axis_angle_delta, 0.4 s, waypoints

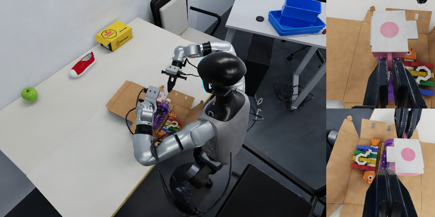R 255 -27 180, -22 71 -67, 94 33 4, 0. L 266 56 149, 23 -70 -67, -95 -32 0, 5. Camera -145 516 958, 37 -46 -81, -78 -63 0

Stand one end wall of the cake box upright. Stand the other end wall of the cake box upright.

right position: -4.1 -4.3 1.2; rotation: 0.27 -0.82 0.50 16.5; gripper: 3.0
left position: -0.1 0.2 -0.4; rotation: 0.58 0.66 0.48 1.1; gripper: 0.0
